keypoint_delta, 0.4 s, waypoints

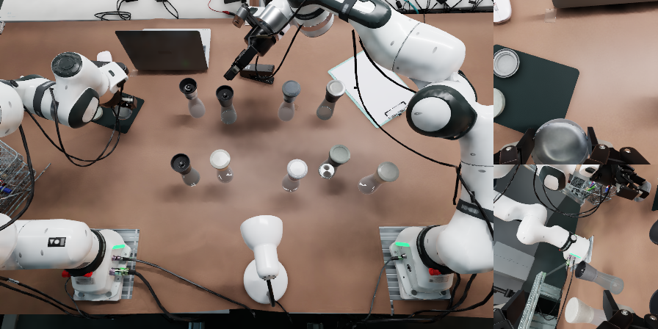R -75 725 504, -67 32 -67, -15 82 55, 89. L -463 913 525, -7 97 23, 100 8 -4, 63. Camera 1044, -2 95 32, 100 2 0

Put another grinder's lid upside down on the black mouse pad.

R488487479518542491511520518 L434552525476501460555514455
